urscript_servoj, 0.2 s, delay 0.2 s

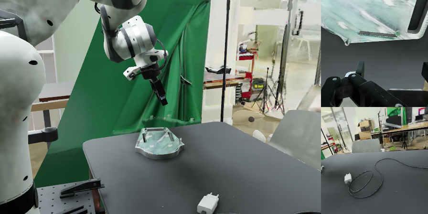R joints 35 46 27 -82 -46 124 86, 479 577 160, 34 -9 -94, 11 99 -6, 88. Camera 132 -475 457, 29 92 -27, 95 -30 0
servoj([0.6155, 0.7994, 0.4696, -1.4372, -0.8097, 2.1662, 1.5018])
rq_move(0)

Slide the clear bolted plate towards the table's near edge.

servoj([0.7261, 1.0260, 0.5060, -1.2297, -0.8969, 2.2090, 1.6961])
